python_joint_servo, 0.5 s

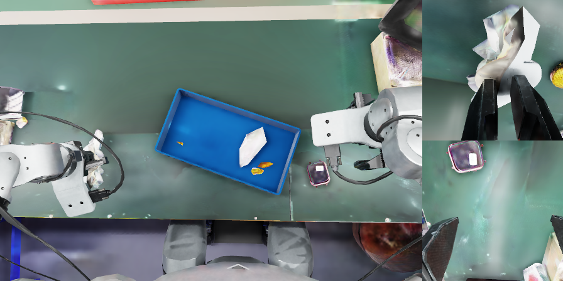R joints -62 -75 61 -23 6 46 77, 240 -201 101, -4 0 -100, 100 6 -4, 81. L joints -40 95 -50 -4 42 -54 -42, 206 277 47, 11 1 -99, -25 97 -1, 9. Camera 148 7 700, 14 6 -99, 1 -100 -6
right.servo_j([-1.082, -1.315, 1.067, -0.405, 0.105, 0.798, 1.347])
right.gripper.move(0.081)
left.servo_j([-0.690, 1.652, -0.881, -0.071, 0.733, -0.934, -0.729])
left.gripper.move(0.009)

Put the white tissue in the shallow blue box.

right.gripper.move(0.082)
left.servo_j([-0.715, 1.642, -0.881, -0.091, 0.633, -0.908, -0.820])
left.gripper.move(0.000)
